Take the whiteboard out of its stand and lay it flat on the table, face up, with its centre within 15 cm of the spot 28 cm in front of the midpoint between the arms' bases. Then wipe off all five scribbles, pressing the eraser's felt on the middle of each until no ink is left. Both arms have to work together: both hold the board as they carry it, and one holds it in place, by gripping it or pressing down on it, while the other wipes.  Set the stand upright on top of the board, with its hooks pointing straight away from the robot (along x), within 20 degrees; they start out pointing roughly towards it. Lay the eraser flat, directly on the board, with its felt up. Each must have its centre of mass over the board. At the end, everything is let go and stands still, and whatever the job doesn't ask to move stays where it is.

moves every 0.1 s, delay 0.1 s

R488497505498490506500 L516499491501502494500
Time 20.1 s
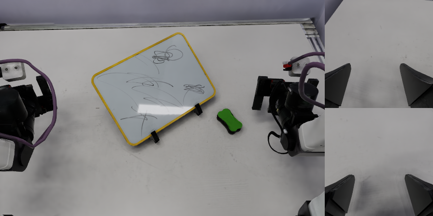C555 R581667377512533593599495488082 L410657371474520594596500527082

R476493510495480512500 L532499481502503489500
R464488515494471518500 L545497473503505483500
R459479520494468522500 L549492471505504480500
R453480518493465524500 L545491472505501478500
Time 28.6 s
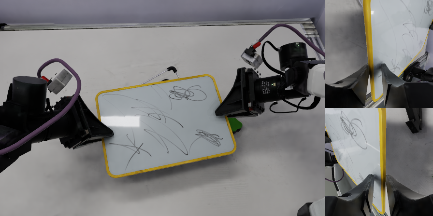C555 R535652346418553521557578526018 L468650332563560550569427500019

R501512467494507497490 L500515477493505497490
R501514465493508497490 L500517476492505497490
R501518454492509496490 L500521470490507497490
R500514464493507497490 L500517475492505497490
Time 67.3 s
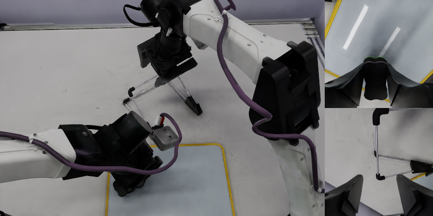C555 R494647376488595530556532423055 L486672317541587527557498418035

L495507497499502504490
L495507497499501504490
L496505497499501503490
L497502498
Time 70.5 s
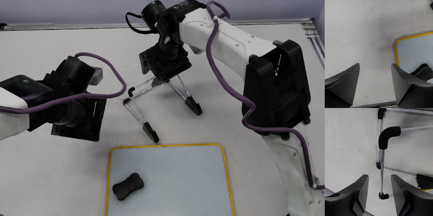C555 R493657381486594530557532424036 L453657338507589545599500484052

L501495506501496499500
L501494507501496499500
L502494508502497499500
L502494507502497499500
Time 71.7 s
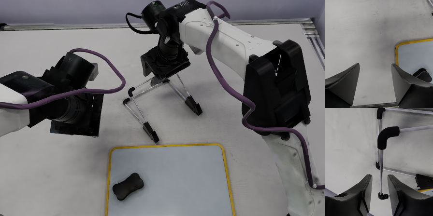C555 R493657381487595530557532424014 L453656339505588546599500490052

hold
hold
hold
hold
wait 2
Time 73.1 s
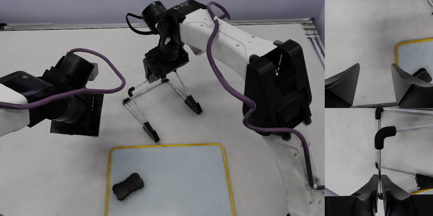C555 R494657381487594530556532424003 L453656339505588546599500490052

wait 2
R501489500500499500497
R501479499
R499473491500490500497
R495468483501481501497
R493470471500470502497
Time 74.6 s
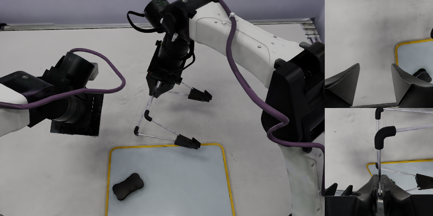C555 R496646359476596514594527478003 L453656339505588547599500490052

R500483443499450506497
R502483445499450507497
R504484445498450507497
R506485446498451507497
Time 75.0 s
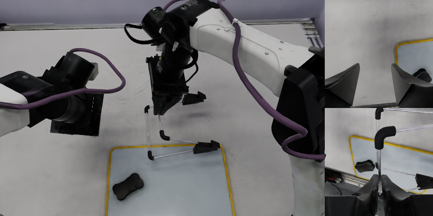C555 R498645344472596500594527523003 L453656339505588547599500490052

R508486446498451507497
R510487446497451507497
R511487447497451507497
R513489449496452507497
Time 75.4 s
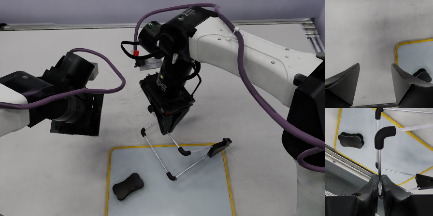C555 R502645332475596489579527555003 L453656339505588547599500490052

R515491450496452507497
R517495451495452507497
R518498453495453507497
R518501455495453507497
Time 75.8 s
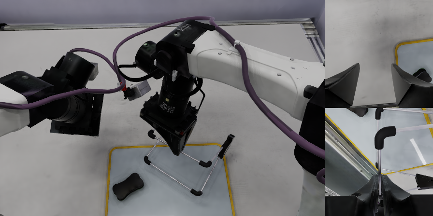C555 R509646318485596477545527585003 L453656339505588547599500490052

R518504457495453507497
R514507464495459507497
R511511470495465507497
R505513481495477507497
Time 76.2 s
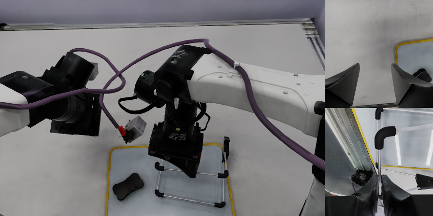C555 R514650308495595471513530595003 L453656339505588547599500490052

R499516489496486507497
R493513496497492508497
R490511497498495508497
R489505497498496507497
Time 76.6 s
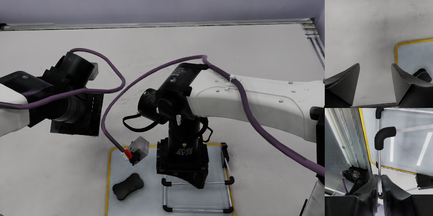C555 R518656305499595468501532595003 L453656339505588547599500490052

R489503497498496507497
R489502498497497506497
R489502497497497506497
R489502497497497506497
R489501497497497506497
R490501497497497506497
R490501497497497505497
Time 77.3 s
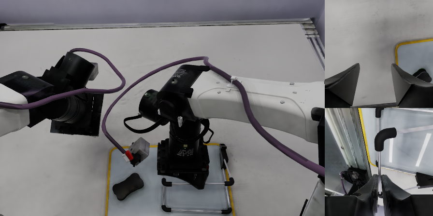C555 R518656305498595468500532595003 L453656339505588547599500490052

R490501497497497505497
R491501497497498505497
R492501498498499504497
R494501499
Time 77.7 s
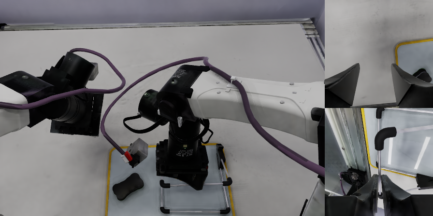C555 R517656305496594467497533594003 L453656339505588547599500490052

R496501499
R497501500
R498501500
R498501500
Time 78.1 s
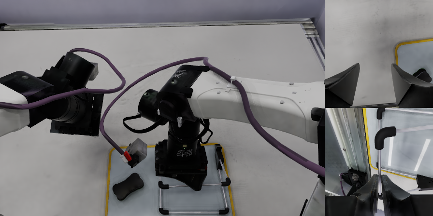C555 R516656304495594466496534594003 L453656339505588547599500490052

R498501500
R498501500
R498501500
R498501501
R498501501
R498501501
R498501501
R498501501
R498501501500500500537
R498501501500500500537
R501500501500500499531
R509495499500501497500
R511493498500501496500
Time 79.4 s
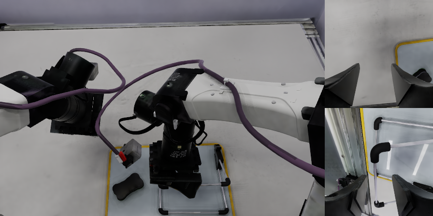C555 R512658305492594466494534594040 L453656339505588547599500490052

R511493498500501496500
R510493499500501497500
R509482503504501497500
R507472508507500497500
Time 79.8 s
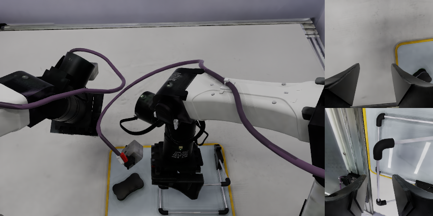C555 R514658304494593465495535594040 L453656339505588547599500490052

R508456508511500497500
R510446506513501497500
R526447494513501495500
R540450483512502494500
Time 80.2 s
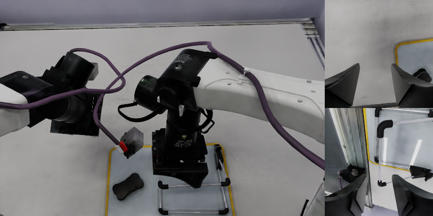C555 R515645306493596474494526596040 L453656339505588547599500490052

R536469484508502493500
R525485491505503493500
R512500498501503493500
R504507502500502494500
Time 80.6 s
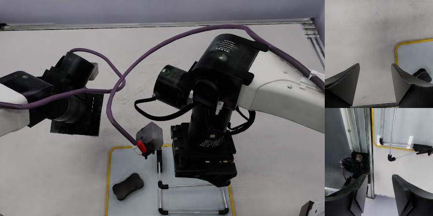C555 R524633302493598482494517598040 L453656339505588547599500490052

R501507503500502496500
R500507503501502496500
R499506502500502497500
R499505502
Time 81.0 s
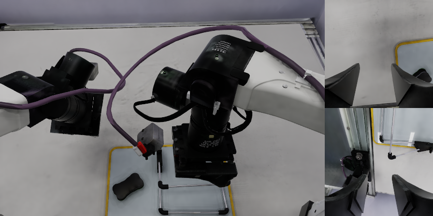C555 R524634302497598482496517598040 L453656339505588547599500490052

R499503501
hold
hold
hold
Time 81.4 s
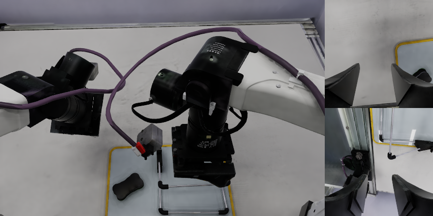C555 R525634302498598482497518598040 L453656339505588547599500490052

hold
hold
hold
hold
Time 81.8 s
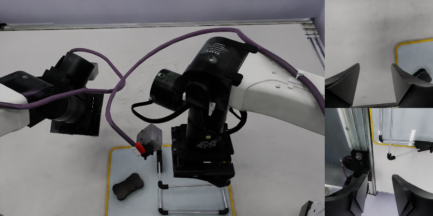C555 R524635303498598482497517598040 L453656339505588547599500490052

hold
hold
hold
hold
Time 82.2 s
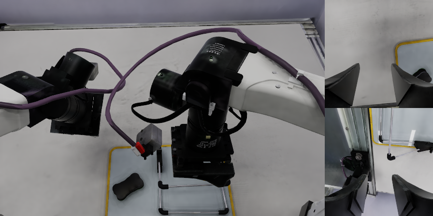C555 R524635303498598483497517598040 L453656339505588547599500490052

hold
hold
hold
hold
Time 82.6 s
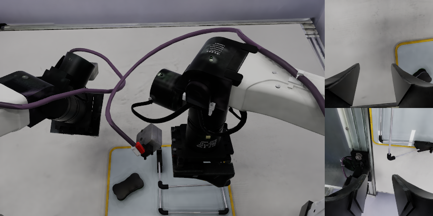C555 R524635303498598483497517598040 L453656339505588547599500490052

hold
hold
hold
hold
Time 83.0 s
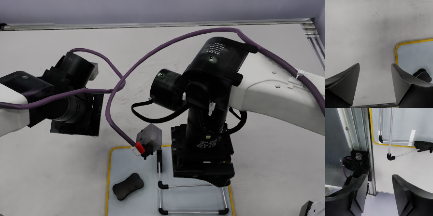C555 R524635303498598483497517598040 L453656339505588547599500490052

done
